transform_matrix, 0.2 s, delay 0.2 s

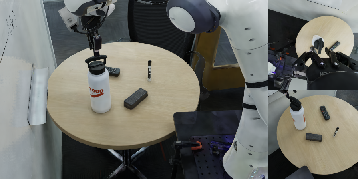R 423 501 319, -2 0 -100, 94 35 -2, 52. Camera -588 398 1010, 74 -4 -67, -6 -100 -1
matrix: -0.349 0.937 -0.018 0.423 0.937 0.349 -0.001 0.501 0.005 -0.017 -1.000 0.319; gripper: 0.052

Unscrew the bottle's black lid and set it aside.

matrix: -0.320 0.947 -0.006 0.429 0.947 0.320 -0.001 0.505 0.001 -0.006 -1.000 0.321
